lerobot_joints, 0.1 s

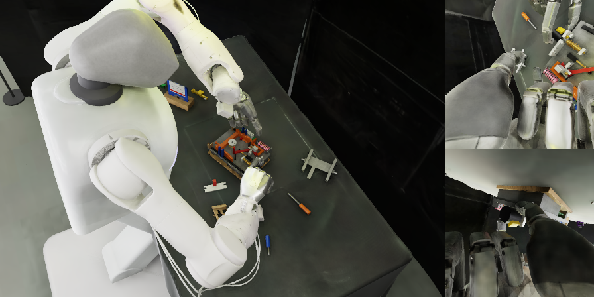R joints 48 -54 -4 86 -148 -57 -28, 426 -126 55, 62 52 -59, -63 -12 -77, 32, tips -51 -75 199, -47 -115 198, -27 -77 97, -8 -80 92, 11 -86 81. L joints 119 -12 -42 95 47 -39 -26, 449 -65 171, 4 -79 -61, 17 61 -77, 28, tips -48 75 195, -48 111 195, -27 78 98, -5 79 94, 13 85 84. Camera -59 -776 1223, 29 53 -80, 89 -46 1
{"right_j1.pos": 48.4, "right_j2.pos": -54.3, "right_j3.pos": -4.4, "right_j4.pos": 86.4, "right_j5.pos": -148.0, "right_j6.pos": -57.4, "right_j7.pos": -27.9, "right_grip.pos": 34, "right_thumb_x.pos": -50.5, "right_thumb_y.pos": -74.8, "right_thumb_z.pos": 198.9, "right_index_x.pos": -46.7, "right_index_y.pos": -114.6, "right_index_z.pos": 198.2, "right_middle_x.pos": -27.2, "right_middle_y.pos": -76.9, "right_middle_z.pos": 96.7, "right_ring_x.pos": -7.5, "right_ring_y.pos": -79.5, "right_ring_z.pos": 91.6, "right_little_x.pos": 11.3, "right_little_y.pos": -86.4, "right_little_z.pos": 81.4, "left_j1.pos": 119.4, "left_j2.pos": -11.9, "left_j3.pos": -42.4, "left_j4.pos": 95.4, "left_j5.pos": 47.1, "left_j6.pos": -39.3, "left_j7.pos": -26.2, "left_grip.pos": 29, "left_thumb_x.pos": -47.8, "left_thumb_y.pos": 74.9, "left_thumb_z.pos": 195.2, "left_index_x.pos": -48.0, "left_index_y.pos": 111.4, "left_index_z.pos": 194.6, "left_middle_x.pos": -26.6, "left_middle_y.pos": 77.9, "left_middle_z.pos": 98.5, "left_ring_x.pos": -5.4, "left_ring_y.pos": 79.4, "left_ring_z.pos": 93.7, "left_little_x.pos": 12.5, "left_little_y.pos": 85.4, "left_little_z.pos": 84.2}

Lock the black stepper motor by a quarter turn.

{"right_j1.pos": 47.6, "right_j2.pos": -54.6, "right_j3.pos": -3.6, "right_j4.pos": 86.7, "right_j5.pos": -147.4, "right_j6.pos": -56.8, "right_j7.pos": -27.1, "right_grip.pos": 37, "right_thumb_x.pos": -50.2, "right_thumb_y.pos": -75.6, "right_thumb_z.pos": 198.6, "right_index_x.pos": -46.4, "right_index_y.pos": -114.0, "right_index_z.pos": 198.0, "right_middle_x.pos": -27.2, "right_middle_y.pos": -76.9, "right_middle_z.pos": 96.7, "right_ring_x.pos": -7.5, "right_ring_y.pos": -79.5, "right_ring_z.pos": 91.7, "right_little_x.pos": 11.3, "right_little_y.pos": -86.4, "right_little_z.pos": 81.4, "left_j1.pos": 119.4, "left_j2.pos": -11.9, "left_j3.pos": -42.4, "left_j4.pos": 95.4, "left_j5.pos": 47.1, "left_j6.pos": -39.3, "left_j7.pos": -26.2, "left_grip.pos": 31, "left_thumb_x.pos": -47.7, "left_thumb_y.pos": 74.9, "left_thumb_z.pos": 195.2, "left_index_x.pos": -48.0, "left_index_y.pos": 111.2, "left_index_z.pos": 194.5, "left_middle_x.pos": -26.6, "left_middle_y.pos": 77.9, "left_middle_z.pos": 98.5, "left_ring_x.pos": -5.4, "left_ring_y.pos": 79.4, "left_ring_z.pos": 93.7, "left_little_x.pos": 12.5, "left_little_y.pos": 85.4, "left_little_z.pos": 84.2}
